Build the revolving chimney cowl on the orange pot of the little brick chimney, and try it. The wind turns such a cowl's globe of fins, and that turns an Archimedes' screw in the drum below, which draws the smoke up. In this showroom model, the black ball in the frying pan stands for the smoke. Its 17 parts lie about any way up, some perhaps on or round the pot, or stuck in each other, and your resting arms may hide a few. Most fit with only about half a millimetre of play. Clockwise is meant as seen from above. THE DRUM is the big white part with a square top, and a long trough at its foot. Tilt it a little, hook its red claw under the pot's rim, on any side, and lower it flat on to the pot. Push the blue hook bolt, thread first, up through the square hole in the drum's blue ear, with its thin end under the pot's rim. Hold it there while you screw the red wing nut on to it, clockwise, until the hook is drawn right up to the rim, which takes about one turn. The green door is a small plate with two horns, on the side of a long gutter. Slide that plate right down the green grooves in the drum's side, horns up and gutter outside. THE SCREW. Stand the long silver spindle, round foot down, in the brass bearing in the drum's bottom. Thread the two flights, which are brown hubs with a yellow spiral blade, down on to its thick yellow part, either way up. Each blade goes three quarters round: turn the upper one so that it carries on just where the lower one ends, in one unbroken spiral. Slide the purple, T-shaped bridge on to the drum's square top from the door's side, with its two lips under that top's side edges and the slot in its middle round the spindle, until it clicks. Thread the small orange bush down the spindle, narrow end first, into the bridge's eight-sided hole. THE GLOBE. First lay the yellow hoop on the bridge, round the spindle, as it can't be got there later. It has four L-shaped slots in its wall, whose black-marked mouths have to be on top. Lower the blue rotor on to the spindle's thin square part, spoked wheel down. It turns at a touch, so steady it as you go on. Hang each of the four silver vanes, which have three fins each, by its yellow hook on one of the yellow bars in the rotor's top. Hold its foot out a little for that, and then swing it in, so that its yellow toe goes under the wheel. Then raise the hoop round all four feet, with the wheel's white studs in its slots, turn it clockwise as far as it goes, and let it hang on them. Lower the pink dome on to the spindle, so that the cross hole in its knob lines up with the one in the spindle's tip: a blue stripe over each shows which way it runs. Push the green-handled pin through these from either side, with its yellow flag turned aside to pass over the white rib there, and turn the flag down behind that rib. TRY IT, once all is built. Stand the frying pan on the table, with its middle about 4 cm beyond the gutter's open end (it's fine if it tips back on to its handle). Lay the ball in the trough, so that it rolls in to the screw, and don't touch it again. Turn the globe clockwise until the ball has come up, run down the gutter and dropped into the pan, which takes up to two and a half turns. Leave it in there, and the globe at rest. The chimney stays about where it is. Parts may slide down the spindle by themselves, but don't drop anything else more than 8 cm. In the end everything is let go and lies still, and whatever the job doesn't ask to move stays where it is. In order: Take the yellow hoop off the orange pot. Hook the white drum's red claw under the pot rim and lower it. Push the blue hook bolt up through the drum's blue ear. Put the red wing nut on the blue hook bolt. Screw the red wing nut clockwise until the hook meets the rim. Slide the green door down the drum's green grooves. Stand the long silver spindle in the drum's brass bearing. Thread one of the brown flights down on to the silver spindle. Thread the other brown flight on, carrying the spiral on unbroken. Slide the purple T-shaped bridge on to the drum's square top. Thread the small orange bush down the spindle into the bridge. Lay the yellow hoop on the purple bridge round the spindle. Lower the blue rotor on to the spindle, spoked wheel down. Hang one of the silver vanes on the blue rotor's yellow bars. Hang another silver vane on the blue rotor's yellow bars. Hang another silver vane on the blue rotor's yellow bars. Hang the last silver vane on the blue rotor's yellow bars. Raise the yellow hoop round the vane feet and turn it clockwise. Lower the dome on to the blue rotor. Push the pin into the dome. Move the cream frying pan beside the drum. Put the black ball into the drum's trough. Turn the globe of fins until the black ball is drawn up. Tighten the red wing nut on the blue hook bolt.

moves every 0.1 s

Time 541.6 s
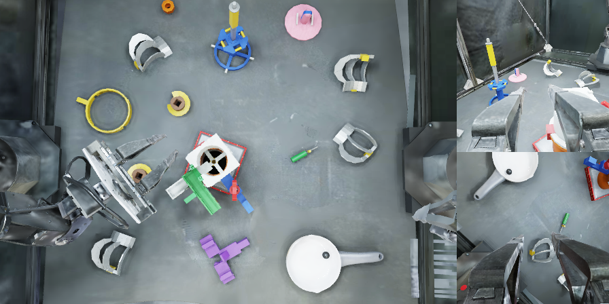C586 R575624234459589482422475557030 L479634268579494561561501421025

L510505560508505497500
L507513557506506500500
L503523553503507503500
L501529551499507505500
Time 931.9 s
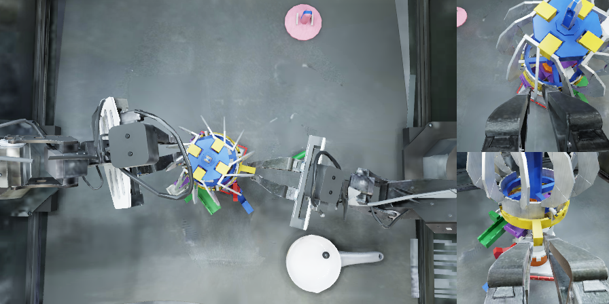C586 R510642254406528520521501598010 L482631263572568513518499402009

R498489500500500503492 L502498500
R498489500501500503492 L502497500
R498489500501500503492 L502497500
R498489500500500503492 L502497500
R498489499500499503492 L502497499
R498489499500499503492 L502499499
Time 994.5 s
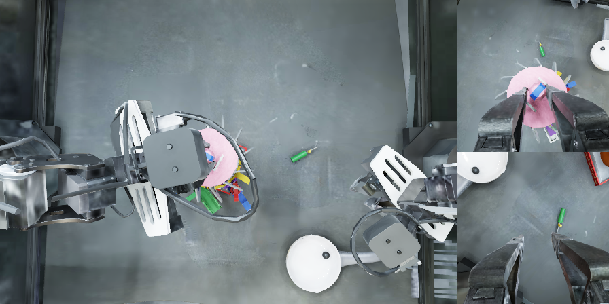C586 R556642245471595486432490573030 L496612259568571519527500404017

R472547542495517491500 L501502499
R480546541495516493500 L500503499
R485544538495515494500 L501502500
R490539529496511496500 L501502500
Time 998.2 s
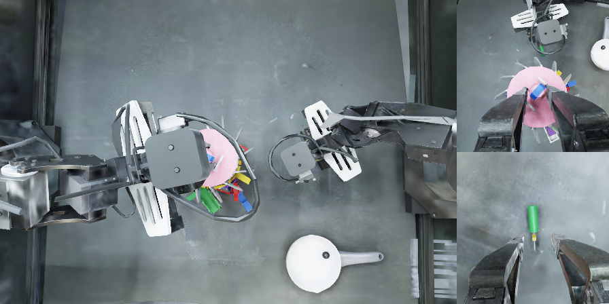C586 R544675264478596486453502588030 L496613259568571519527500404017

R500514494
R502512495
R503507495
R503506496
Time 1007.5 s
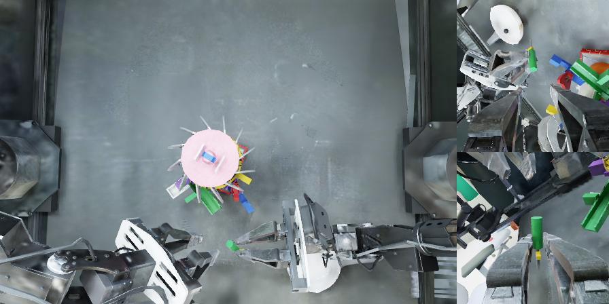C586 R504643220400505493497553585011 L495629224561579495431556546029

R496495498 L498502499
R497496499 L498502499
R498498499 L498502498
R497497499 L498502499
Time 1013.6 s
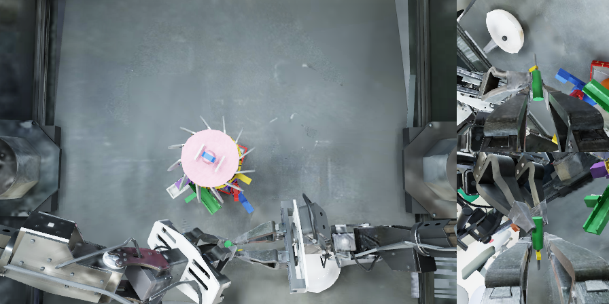C586 R503643220400504494497553585012 L503640222561579494431556546011

R500500500500499500507 L502497504
R501502502 L502497503
R501502502 L502497503
R501501502 L502497503
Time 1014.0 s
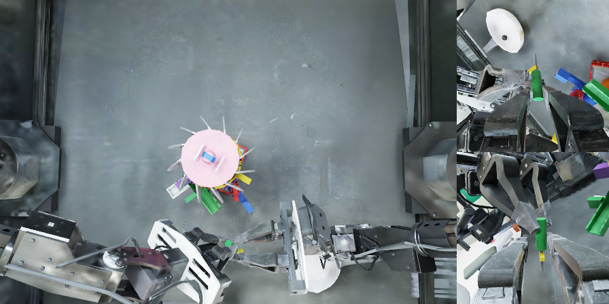C586 R503642219400503493495553585020 L503640222561579494431556545011

R512500502 L502497503
R524501501 L501498502
R532503497499498497500 L501498502
R535504494499497496500 L501498502
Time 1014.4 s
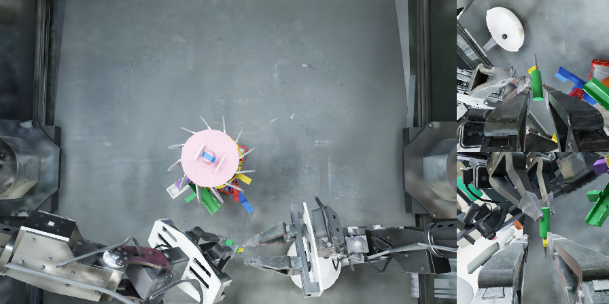C586 R508642218400503491494554584020 L504640223561579494431557545011

R532511489499494492526 L501498501
R529515483498491488526 L500498501
R527520472498487483515 L485494506494496503490
R526521463498484480500 L471488511489491506490
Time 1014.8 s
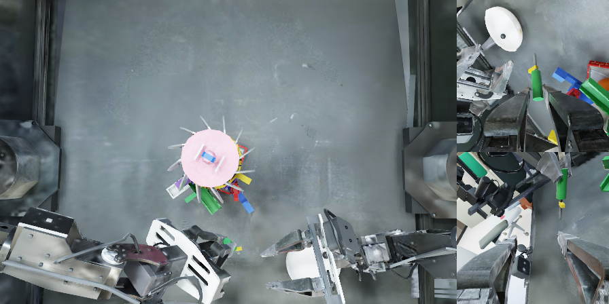C586 R518645208404517477491558581045 L501639224559580493428557540011

R530524458500481477500 L457483516484488508490
R533524457501480476500 L449482514481486509490
R537522461504480475500 L441483509477486510490
R542521465507480475500 L436484504474487511490
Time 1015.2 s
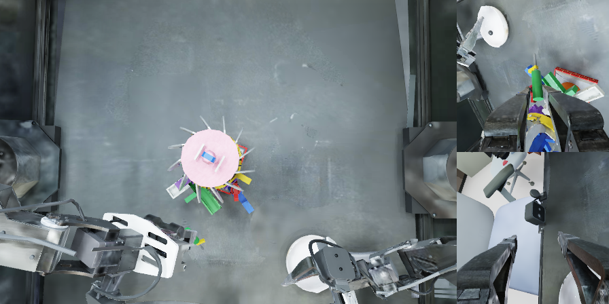C586 R530653193422544456488559580045 L484633228553583483418555514011

R546519475511482475500 L434483497471488510490
R548518483514483476500 L435483493470489510490
R549516496517486477500 L446484491471492507490
R549514506519487478500 L456483491471493504490
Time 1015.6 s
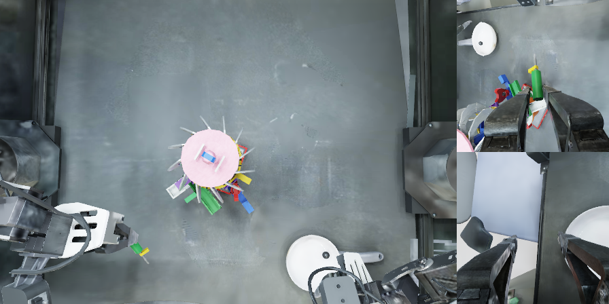C586 R545659187445568451488551585045 L465626227549579464413548488011

R544513518522490481500 L478484500475491498490
R541513525523492483500 L497482508478490493490
R534513530523495486500 L517483524484487488490
R530512532522497488500 L529484538488483485490
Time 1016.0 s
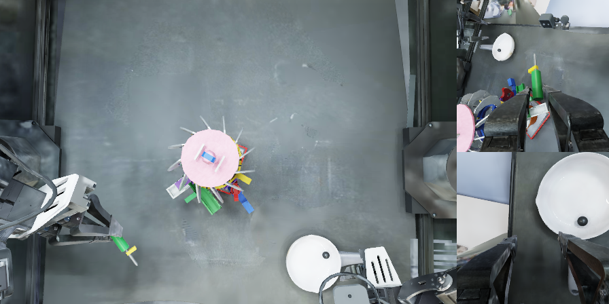C586 R561664195468590470487527595045 L464617232563561452422551463011

R524510530520498490500 L533486551492480484490
R520508529517499492500 L533488558495479485490
R515506526515500494500 L527492561497479487490
R513505523513500495500 L521498560499479489490
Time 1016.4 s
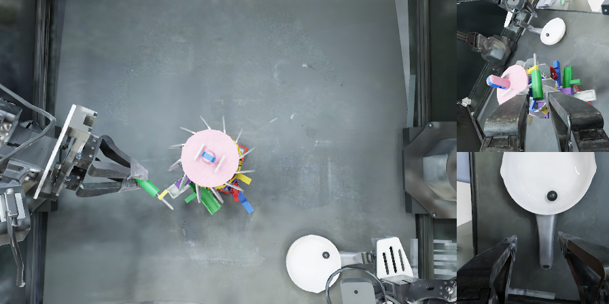C586 R567666204477597489486508599045 L474611253584544468446564445011

R507503514508500497500 L514503551499482492490
R504501507504500498500 L509509542499486495490
R502502503 L505514529499490497490
R502501502 L503518520499493499490
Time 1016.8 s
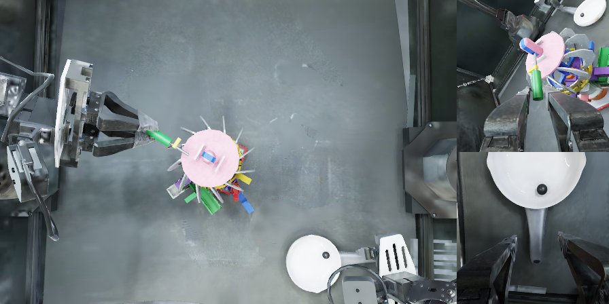C586 R568666207478597494485503599045 L477611267592536484462569439011

R502501502 L502515509498496500490
R501501502 L501512503
R502501501 L501509500
R502501501 L500508499
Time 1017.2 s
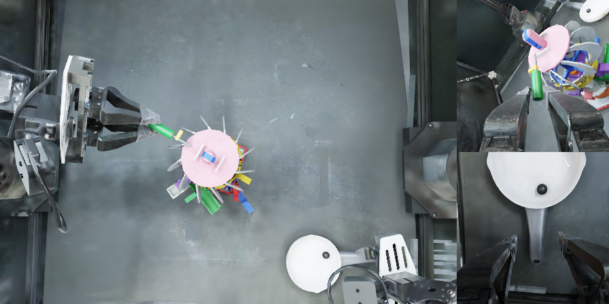C586 R568666207478597494485503599045 L478612269593535486464569437011

R501501501 L500508499
R501502502 L501508499
R502502502 L501508499
R501501501 L500508498
R501501501 L500508498
R501502502 L501508499
R502502502 L500508498
R502502502 L500508498
R502502502 L500508499
R501501501 L500508498
R502501501 L501508499
R502502502 L500508499
R502502501 L500508499
R502502502 L501508499
R502502502 L501508499
R502502502 L500507499
R501502502 L500507499
R502502502 L500507499
R502502502 L500507498
R502502502 L501508499
R501501502 L500507498
R501501502 L503507497499501502490
R502502502 L505507495499502502490
R502502502 L507506494499502502490
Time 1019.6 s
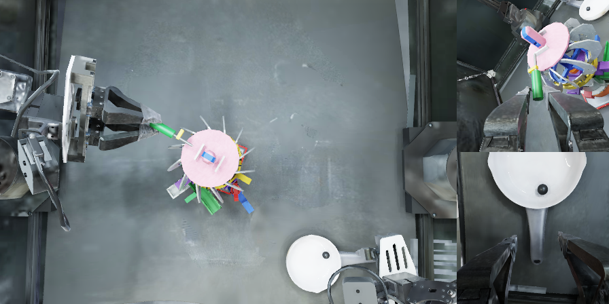C586 R568666207478597494485503599045 L478614269592536486464569437011

R502502502 L508506492499502502490
R501502502 L509504491499502502490
R502502502 L508504492
R502502502 L506503495
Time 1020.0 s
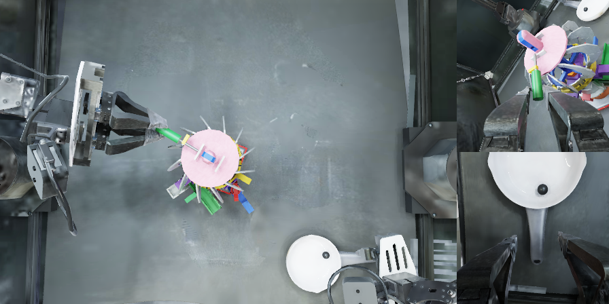C586 R568666207478597494485503599045 L480614268592537486462568438011

R502502502 L504502496
R502502502 L503503496
R502502502 L502502496
R501502502 L503503497
R502502502 L503502496
R501501502 L502502497
R501502502 L502501496
R502502502 L502503496
R502502502 L503502496
R502502502 L502502497
R502502502 L502502497
R501502502 L503502496
R501502502 L503502496
R502502502 L503502496
R502502502 L502502497
R502502502 L502502496
R502502502 L503502496
R501501501 L502502497
R501502502 L503502496
R501502502 L502502497
R502502502 L503502496
R501502502 L503502496
R502502502 L503502496
R502502502 L502502496
R501502502 L505501494
R502502502 L506499494499502500490
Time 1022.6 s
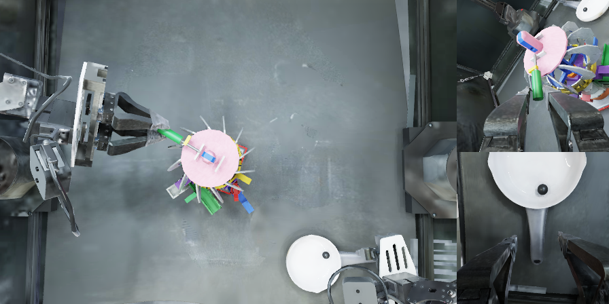C586 R568666207478597494485503599045 L481614267591538485462568438011

R502501502 L505499494
R501502502 L503500496
R501502502 L502501497
R502502502 L502501497
R502502502 L502501497
R502502502 L502501497
R501501502 L502501497
R502502502 L502501497
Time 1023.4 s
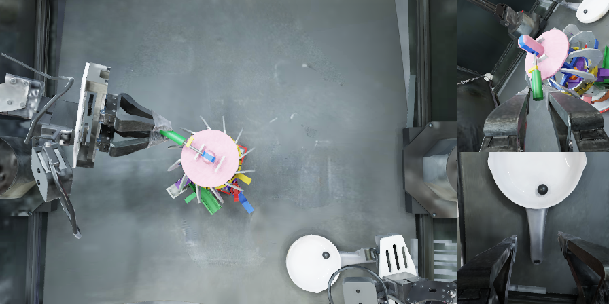C586 R568666206478597494485503599045 L481614267591537485462568438011

R502502502 L502502497
R502502502 L501500498
R502502502 L501500498
R502502502 L501501498
R502502502 L501501498
R502502502
R502502502
R502502502 L501499498
R502502502 L500500498
R502502502
R501502502
R501502502
R501502502
R502501502
R502502502
R501502502
R501502502
R502502502 L501500499500498500490
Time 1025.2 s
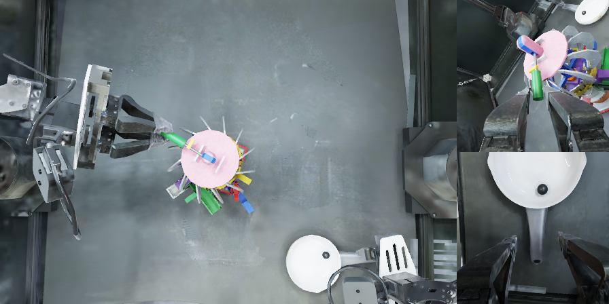C586 R568666207478597494485503599045 L482614266591538484461568438011

R502502502 L502500498500496500490
R502502502 L504499497500497500490
R501502501 L505498497
R502502501 L504498497
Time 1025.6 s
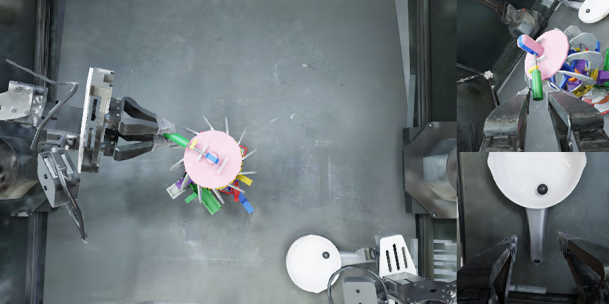C586 R568666207478597494485503599045 L483614266592538487463568437011

R501502502 L505498495
R502502502 L507499494
R502502502 L508500493
R501502501 L508499493
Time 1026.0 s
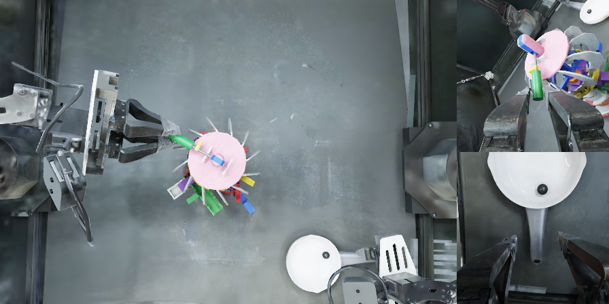C586 R568666207478597494485503599045 L485614265592538487463568437011

R501502502 L508500493
R501502502 L508500493
R502502502 L505500494
R502502502 L503500494
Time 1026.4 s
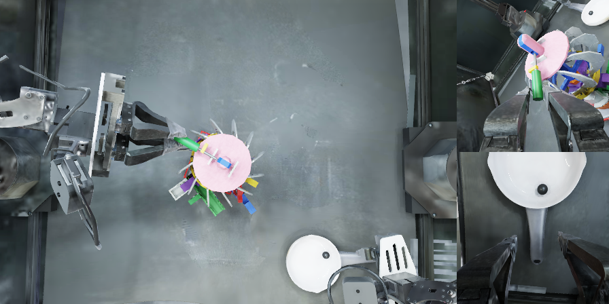C586 R568666207478597494485503599045 L486613265592538488464568437011

R501502501 L502501495
R502502502 L501500495
R502502502 L501500495
R501502502 L501500496
R502502502 L501500495
R502502502 L501500495
R502502502 L501501495
R502502502 L501500495
R502502502 L501501495
R501502501 L501501495
R502502502 L501500495
R501502501 L501500495
R501502501 L501501495
R501502502 L501500495
R501502502 L501500495
R502502502 L501501496
R502502502 L501500496
R502502502 L501501495
R501502502 L501501495
R502502502 L501500495
R501502502 L501500495
R502502502 L501500495
R502502502 L501501496
R501502502 L499502497
R501502502 L497503498
R502502502 L495503498499500501490
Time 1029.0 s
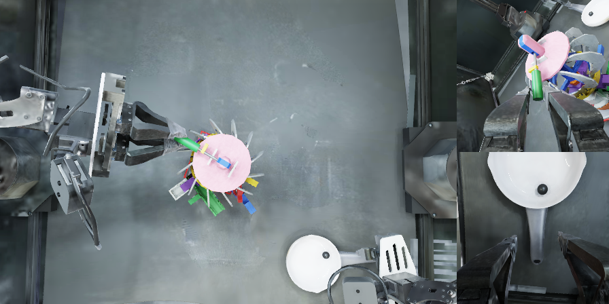C586 R568666207478597494485503599045 L487613264592537487464568436011

R502502502 L494503498
R501502502 L493503500
R502501501 L493503501
R501502502 L493504502
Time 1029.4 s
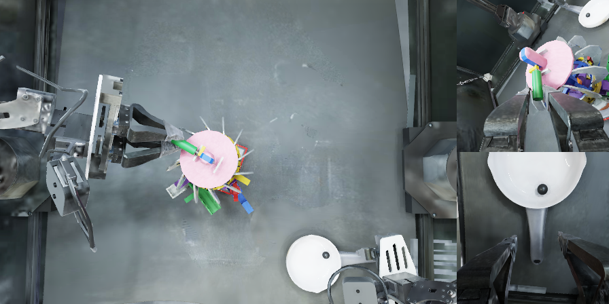C586 R568666207478597494485503599045 L486613264592538486463567436011

R501502501 L493504503
R502502502 L493504504
R501502502 L493504505
R501502501 L492504505
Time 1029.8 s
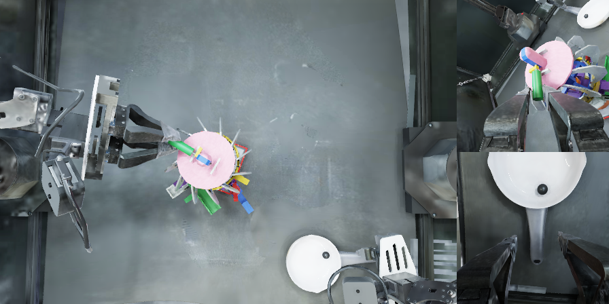C586 R568666207478597494485503599045 L484613263592538486462567436011

R501502501 L492503506
R502501501 L492504507
R501502501 L492504507
R501501502 L492504506
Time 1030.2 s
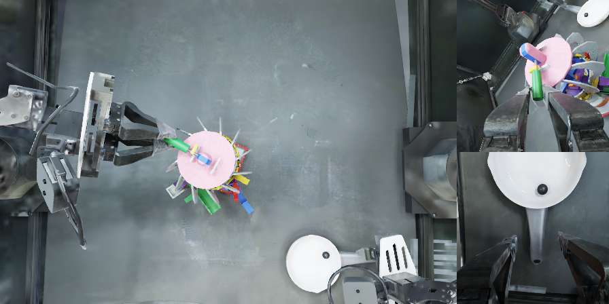C586 R568666207478597494485503599045 L483613264592538486463567436011

R501502502 L493503505
R501502502 L493504504
R501501501 L493503504
R501502502 L494503504
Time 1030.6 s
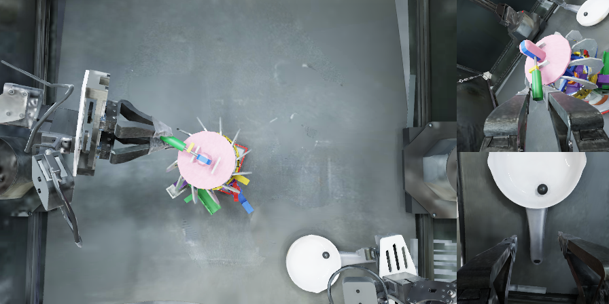C586 R568666207478597494485503599045 L482613265592538486463567436011

R501502502 L495504504
R502502501 L496504503
R502502502 L496504503
R501502502 L497504503
R501502502 L496505503
R501502502 L496504503
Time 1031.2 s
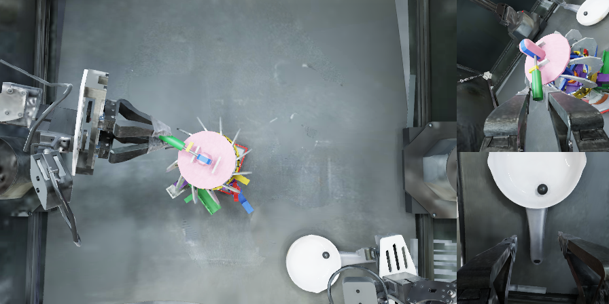C586 R568666207478597494485503599045 L481613265592538486463567436011

R502502501 L497504503
R501502501 L497504502
R501501501 L497504503
R501502502 L497505502
R501502501 L497504503
R501502502 L497503503
R501502502 L497503503
R501502502 L497505503
R501502501 L497503503
R501501501 L497505502
R501501501 L497504503
R501502502 L497504503
R501502502 L497504502
R501502502 L497505503
R502503502 L497504503
R501502502 L497504503
R501502501 L497503503
R501502502 L497504503
R501501502 L499503502
R501502501 L501502501
R501502502 L501501501
R501502502 L502502500
R501501502 L503501499
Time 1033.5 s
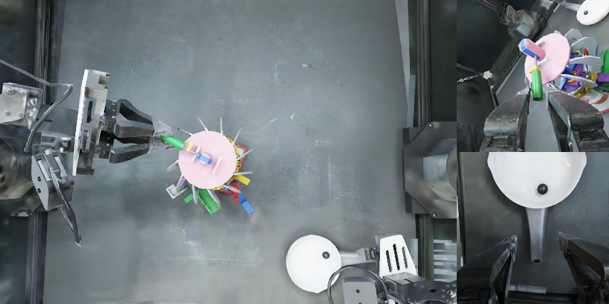C586 R568666207478597494485503599045 L482613265592538487463567436011

R501502502 L503501499
R501502501 L503501499
R501502502 L504502500
R501502501 L504501500
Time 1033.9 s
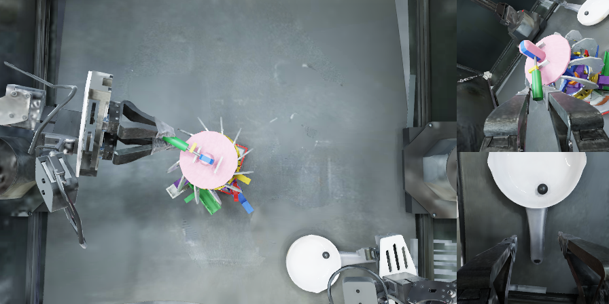C586 R568666207478597494485503599045 L483613265592538487463567436011

R501502502 L504501499
R501502502 L502501499
R501502502
R501502502
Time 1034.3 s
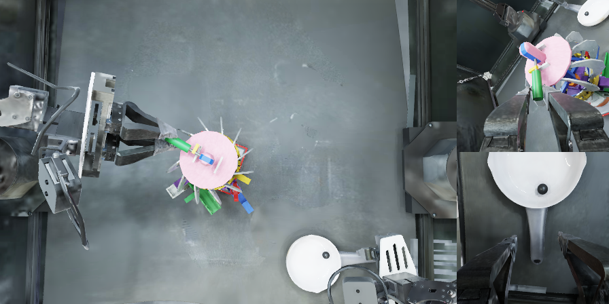C586 R568666207478597494485503599045 L483613264591538487463567436011

R501501501
R501502502
R501502502
R501502501
R501502502
R501502502
R501502502
R501502502
R501502502
R501502502
R501502501
R501502502
R501501502
R501502502
R501502502
R501502502
R501502502
R501502501
R501501502
R501501501
R501502502
R500501502
R500501501 L502500500
R501501501 L503500498
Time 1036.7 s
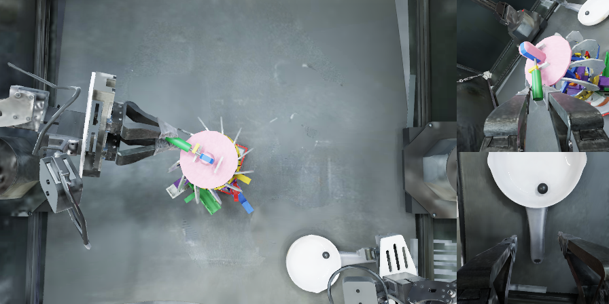C586 R569666207478597494486503599045 L484614264591538487463567436011

R501501501 L504500498
L504500498
L504500498
R500501502 L504500497
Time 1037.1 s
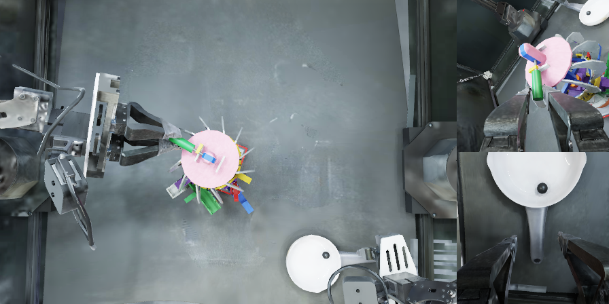C586 R569666207479597494486503599045 L485614264592538487463567436011

R500501501 L503500496
L503499497
L504500497
L504500497
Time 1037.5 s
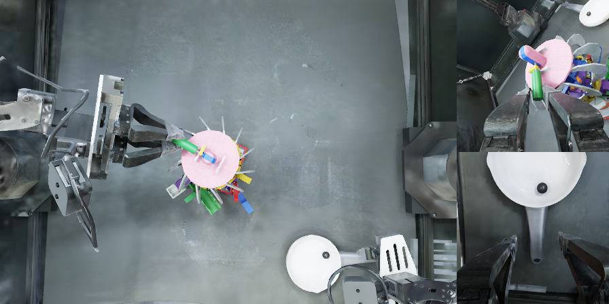C586 R569666207479597494486503599045 L486614264591538487463567436011

L503499497
L501500497
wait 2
L501499498
hold
L500499500497500502490
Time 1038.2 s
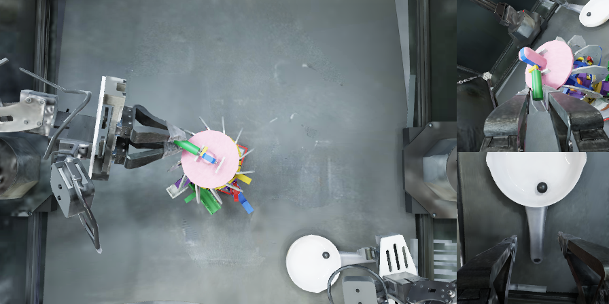C586 R569667207479598494486503599045 L486614263591538487463567436011

L500499501493500504490
L501499501491500505490
L501499501491500505490
L501499501491500505490
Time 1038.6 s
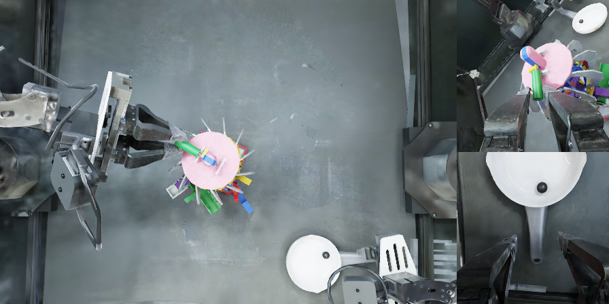C586 R569667207479598494486503599045 L487614263589542483459556428011

L500499501491500505490
L500499501491500505490
L500498502491500505490
L500499501491500505490
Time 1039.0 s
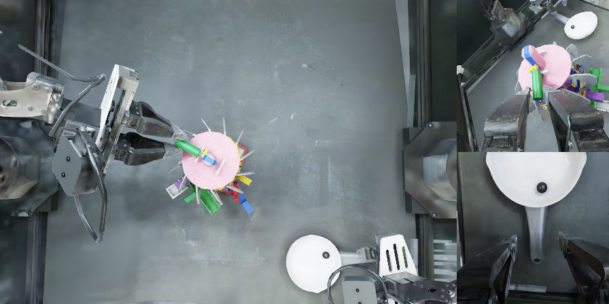C586 R569667207479598494486503599045 L487614263586546478456544422011

L500499501491500505490
L500499501491500505490
L500499501491501505490
L500499501491501505490
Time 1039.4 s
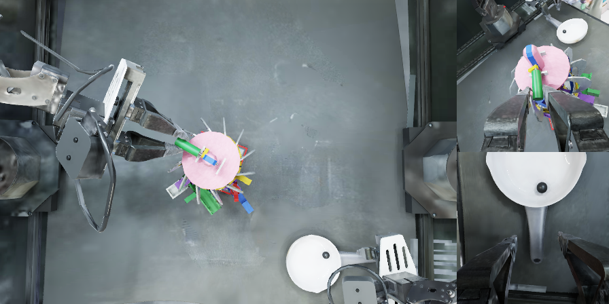C586 R569667207479598494486503599045 L487614263583549472453532417011

L500498501491500505490
L500498501490500505490
L500498501491500505490
L500498500490500505490
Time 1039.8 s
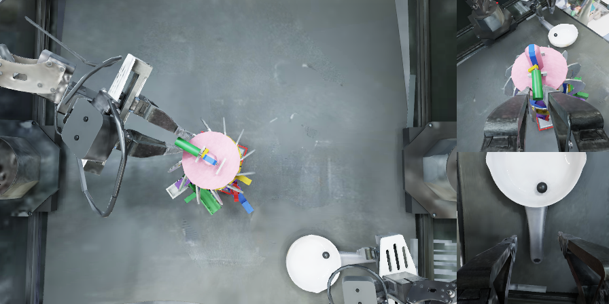C586 R569667207479598494486503599045 L487614263579551466452518414011

L500498500490500505490
L500498501491501505490
L500498501491501504490
L500498501491500504490
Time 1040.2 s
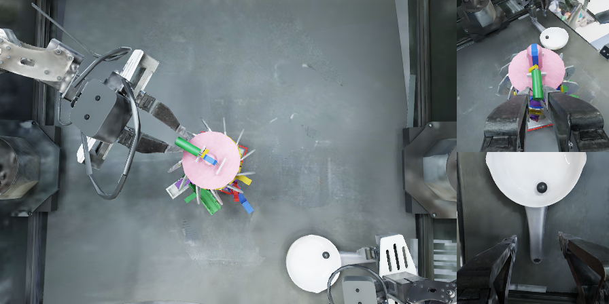C586 R569667207479598494486503599045 L487614263576551460451504413011

L500498501490500505490
L500498501490500505490
L500498501490500504490
L499498500491501504490
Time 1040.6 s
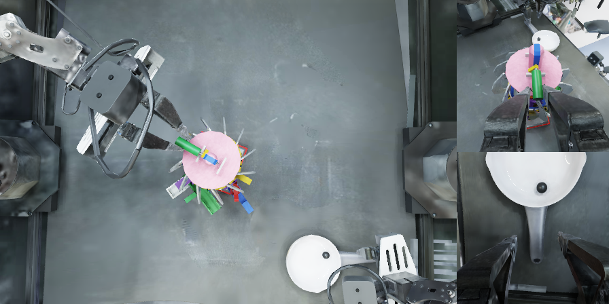C586 R569667207479598494486503599045 L487614263573551454451492413011

L499497500491500504490
L500498501491500505490
L500498501491500504490
L500498501491501504490
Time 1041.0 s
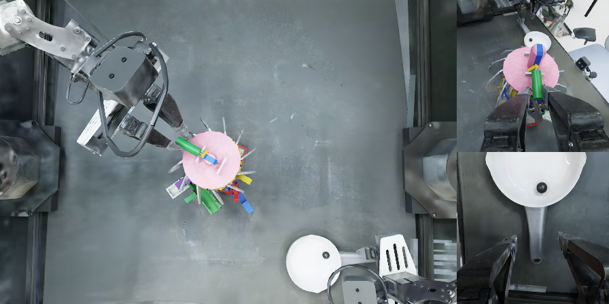C586 R569667207479598494486503599045 L487614263569550448452477415011

L500497501490501504490
L500498501490500504490
L499498501491500504490
L499497500491500504490
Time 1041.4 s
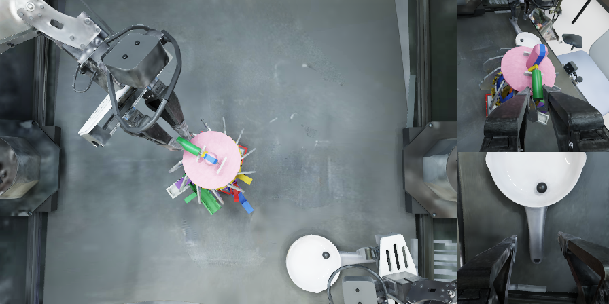C586 R569667207479598494486503599045 L487614263566548442454465418011

L499497501491500504490
L499497501491500504490
L500497501491501504490
L500497501491501504490
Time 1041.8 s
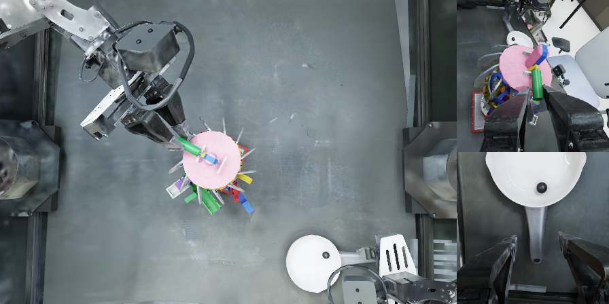C586 R569667207479598494486503599045 L487614263562544436458450424011

L500498500491500504490
L499498501491500504490
L499498502491500504490
L499498501491500504490
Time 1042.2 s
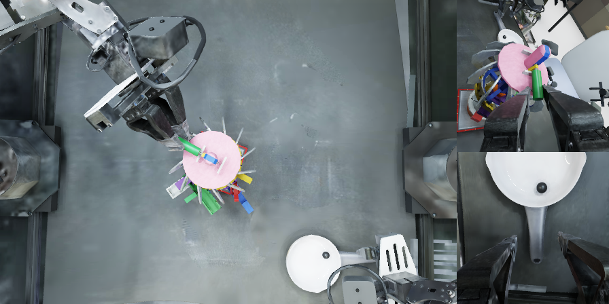C586 R569667207479598494486503599045 L487614263560540431461439431011

L499498501491500504490
L500498501491500504490
L500498501491500504490
L499498500495501502490
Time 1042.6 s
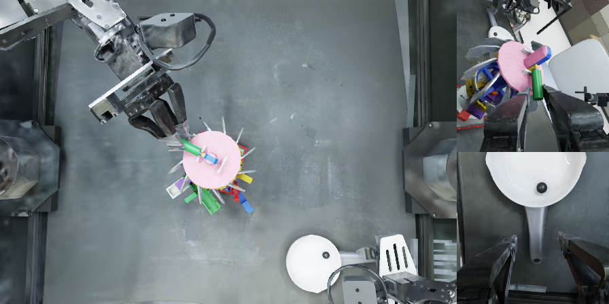C586 R569667207479598494486503599045 L487614263557536426466428439011

L499498502
L499498501
L500498501
L499499501
L499498502
L499498501
L500498502
L499498502
L499498502
L499498501
L499498501
L499498501
L499497501
L499498501
L499498501
L499498501
L499497501
L499498500
L500498500
L499498500
L500497500
hold
L499498501
L499498501
R500508501500501501500 L499498501
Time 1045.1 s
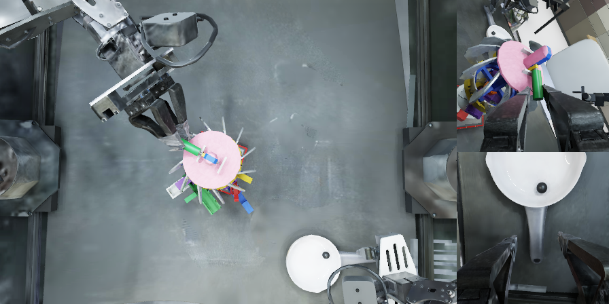C586 R568667207479597494486503599045 L487614263557535425466428440011

R500516502501502503500
R501522504502502504500 L499498501
R503523503503500504500
R502521502503499503500
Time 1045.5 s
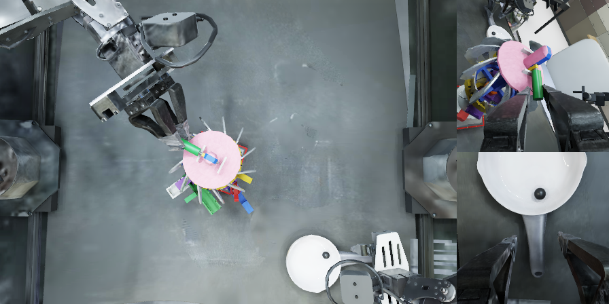C586 R567672207473596496490502599045 L487614263557535425466428440011

R500518502
R500516503
R502511504 L500498499
R502510504
